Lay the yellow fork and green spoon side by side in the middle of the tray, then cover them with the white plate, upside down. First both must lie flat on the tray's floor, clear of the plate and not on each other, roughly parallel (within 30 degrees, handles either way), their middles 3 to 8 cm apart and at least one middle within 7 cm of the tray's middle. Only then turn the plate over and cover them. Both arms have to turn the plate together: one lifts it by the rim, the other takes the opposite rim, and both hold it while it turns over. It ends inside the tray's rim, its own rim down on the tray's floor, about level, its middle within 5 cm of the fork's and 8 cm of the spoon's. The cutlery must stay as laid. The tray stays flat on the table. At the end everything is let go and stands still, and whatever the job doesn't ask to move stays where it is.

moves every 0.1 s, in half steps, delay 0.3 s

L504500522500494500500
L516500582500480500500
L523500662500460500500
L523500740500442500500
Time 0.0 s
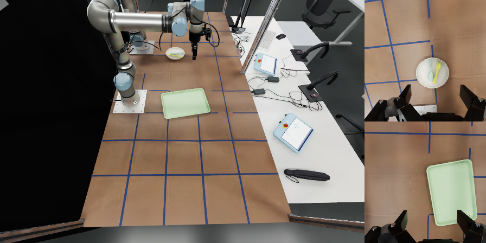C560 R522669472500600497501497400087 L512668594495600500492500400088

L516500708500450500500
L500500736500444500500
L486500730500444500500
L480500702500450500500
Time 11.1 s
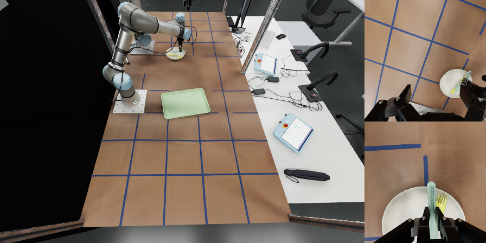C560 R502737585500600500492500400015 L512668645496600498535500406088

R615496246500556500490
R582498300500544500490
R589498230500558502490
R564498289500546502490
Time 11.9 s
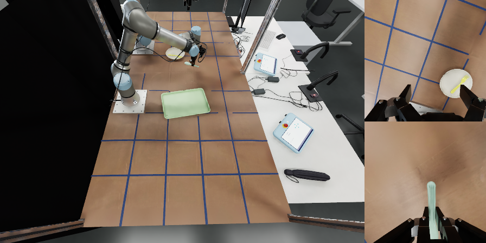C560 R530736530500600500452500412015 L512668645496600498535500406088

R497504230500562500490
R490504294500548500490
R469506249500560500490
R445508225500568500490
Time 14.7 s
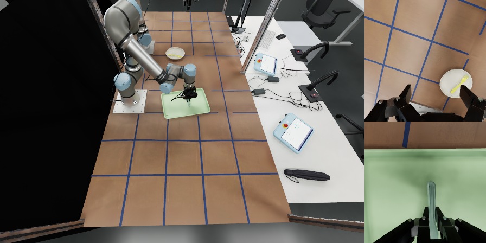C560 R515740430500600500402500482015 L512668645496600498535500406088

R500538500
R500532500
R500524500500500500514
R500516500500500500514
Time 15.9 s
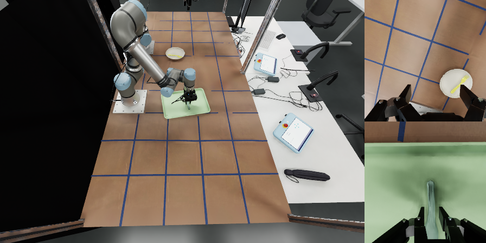C560 R515748430500600500402500482029 L512668645496600498535500406088

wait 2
R500488498
R500476498
R500464498
R502454498
R502450498
R502448498
R502448498
R502460498
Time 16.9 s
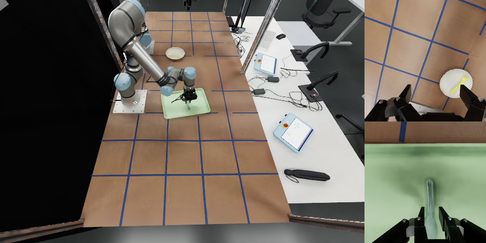C560 R515745430500600500402500482028 L512668645496600498535500406088

R502472498
R502482498
R502490498
R502494498
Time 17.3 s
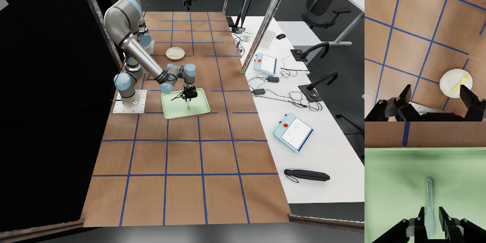C560 R515739430500600500402500482028 L512668645496600498535500406088

hold
hold
hold
hold
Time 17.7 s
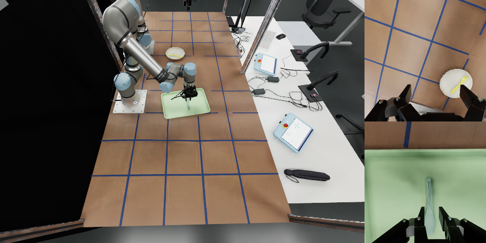C560 R515737430500600500402500482028 L512668645496600498535500406088

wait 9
R504500508500498500500
R517498534500490500500
R535496573500482500500
R556492623500470500500
R571490681500458500500
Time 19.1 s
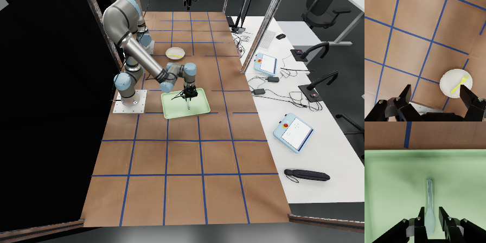C560 R515738430500600500402500482028 L512668645496600498535500406088

R579490739500446500500
R562492701500456500500
R553494743500448500500
R535494787500442500500
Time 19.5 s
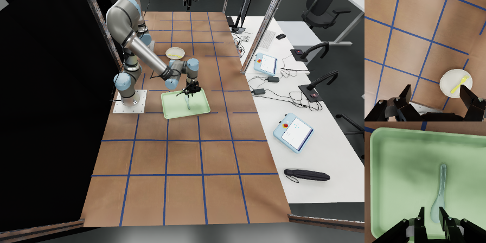C560 R521737443500600500404500471028 L512668645496600498535500406088

R522496738500452500500
R503496788500444500500
R494498716500458500500
R471498769500450500500
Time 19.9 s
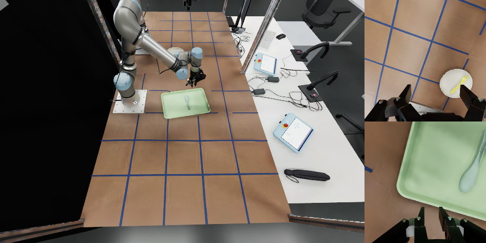C560 R528736472500600500413500451028 L512668645496600498535500406088

R472500707500462500500
R441500763500452500500
R450500701500464500500
R415502754500454500500
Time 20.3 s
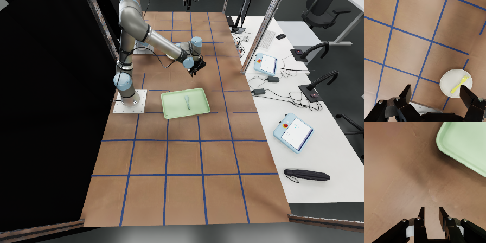C560 R528736503500600500425500434028 L512668645496600498535500406088

R430502693500464500500
R394504736500456500500
R363506759500452500500
R382504710500460500500
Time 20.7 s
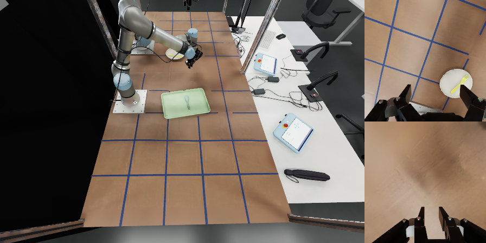C560 R521736530500600500438500422028 L512668645496600498535500406088

R360504717500458498500
R354506699500460498500
R355506681500464498500
R379504644500470500500
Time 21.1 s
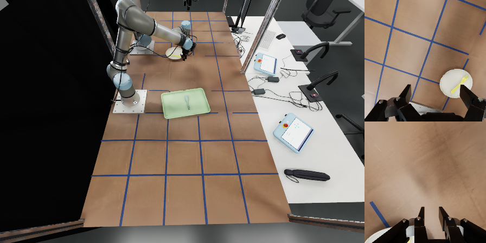C560 R508737558499600500453500412028 L512668645496600498535500406088

R416502598500480500500
R449500557500488500500
R475500530500494500500
R488500514
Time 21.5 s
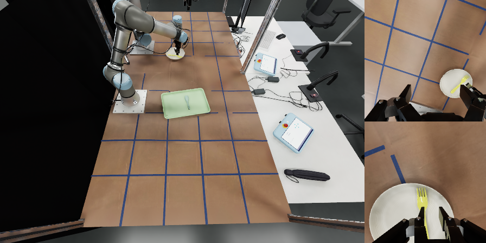C560 R491738580500600500467500406028 L512668645496600498535500406088

R494500508
R498500504
hold
hold
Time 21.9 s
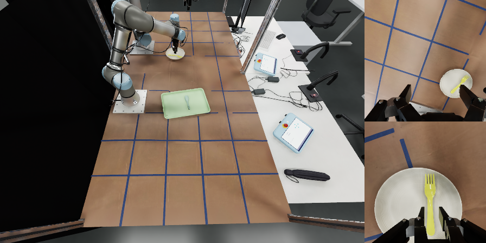C560 R487738585500600500470500405028 L512668645496600498535500406088

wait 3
R500512498
R500524498500496500500
R498534496
R498532496
R498536496
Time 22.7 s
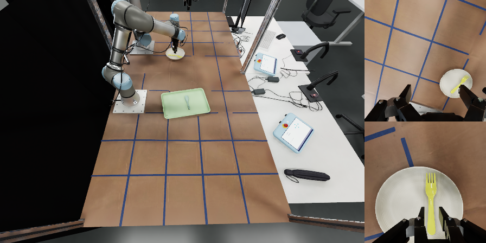C560 R486738585500600500470500404028 L512668645496600498535500406088

R498540498
R500544498
R500536498
R500532498
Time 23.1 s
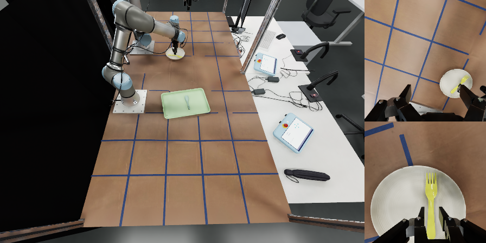C560 R486742585500600500472500404028 L512668645496600498535500406088

R500526498
R500518498500500500471
R500512498500500500471
R500508500500500500471
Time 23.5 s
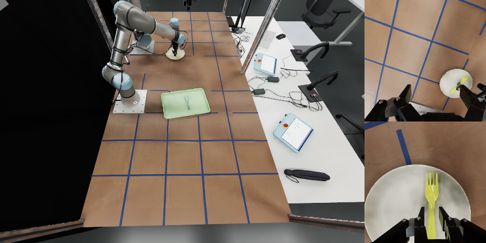C560 R486746585500600500472500404028 L512668645496600498535500406088

R500504500
R500504500500500500480
R500502498500500500486
R500502498498500500486
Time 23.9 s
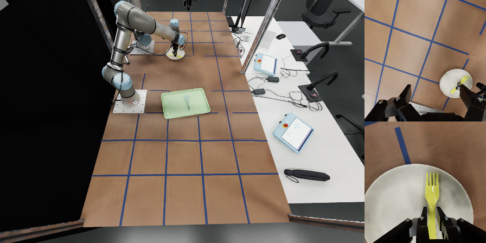C560 R486748585500600500472500404017 L512668645496600498535500406088

R500502498498500500486
hold
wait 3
R498490498
R498478498
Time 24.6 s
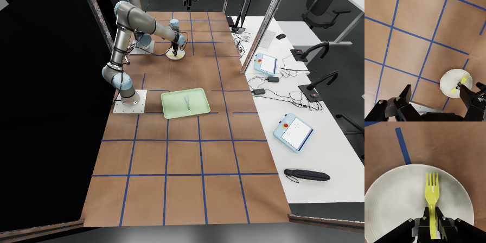C560 R486748585500600500472500404013 L512668645496600498535500406088

R498466498
R498454500
R500444502
R500442502
R500442502
R500454502
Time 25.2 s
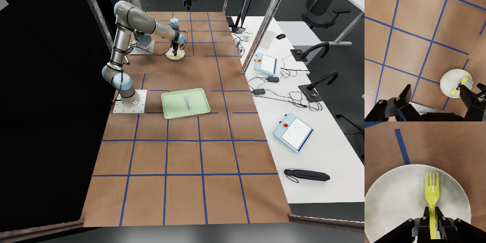C560 R486746585500600499472499404013 L512668645496600498535500406088

R500466504
R500478504
R500484504
R500488502
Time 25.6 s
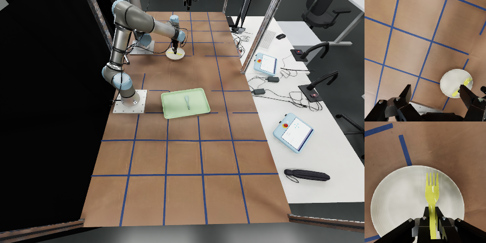C560 R486740585500600499472499404013 L512668645496600498535500406088

R500490502
R500492502
R500494502
hold
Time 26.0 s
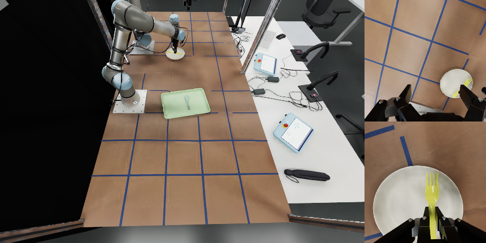C560 R486739585500600499472499404013 L512668645496600498535500406088

hold
hold
hold
hold
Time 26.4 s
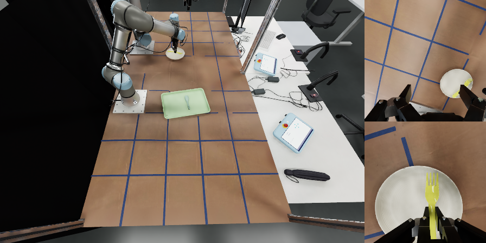C560 R486738585500600500472500404013 L512668645496600498535500406088

R510502490
R535500461500508500490
R572498415500516500490
R611494358500528500490
R646492295500538500490
R621492324500534500490
R632492279500542500490
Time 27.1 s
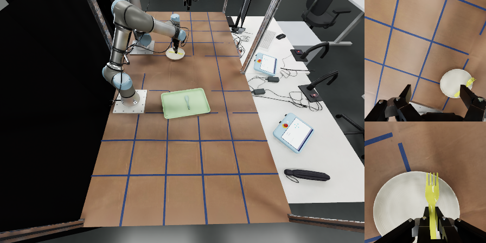C560 R490737581500600500469500405013 L512668645496600498535500406088

R633492233500550500490
R604494278500540500490
R603494228500550500490
R568498295502536500490
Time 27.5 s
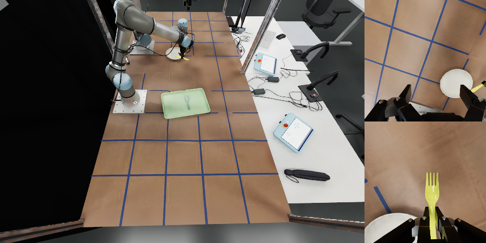C560 R506736558500600499455500411013 L512668645496600498535500406088

R565498243502546500490
R542500303502536500490
R535500245500546500490
R516502204500556500490
